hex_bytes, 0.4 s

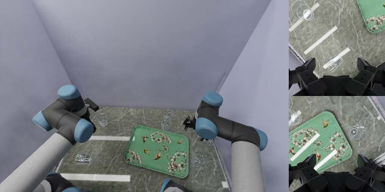R 289 678 370, -1 100 -3, 73 -1 -69, 85. L -315 667 408, 1 100 3, 77 1 -64, 85. Camera 980, 1 71 71, 100 -1 0

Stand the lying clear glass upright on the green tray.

8008008008008008000027797429E375F78C39B001
